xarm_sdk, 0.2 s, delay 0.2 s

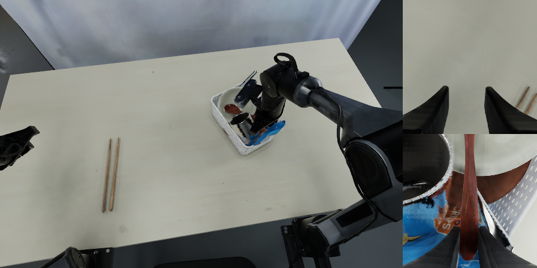R 316 -245 115, 6 -14 -99, 67 -73 15, 15. L 288 410 184, 48 10 -87, 49 -86 17, 30. Camera -8 -2 718, 46 -6 -89, -14 -99 0
right.set_servo_cartesian([316.5, -245.4, 114.6, 171.5, 2.9, 42.0])
right.set_gripper_position(128)
left.set_servo_cartesian([287.8, 409.9, 184.4, 169.1, -27.5, 34.9])
left.set_gripper_position(256)

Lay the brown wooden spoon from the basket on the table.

right.set_servo_cartesian([311.5, -242.8, 176.1, 170.6, -6.4, 41.9])
right.set_gripper_position(0)
left.set_servo_cartesian([287.8, 409.9, 184.5, 169.0, -27.5, 34.9])
left.set_gripper_position(257)
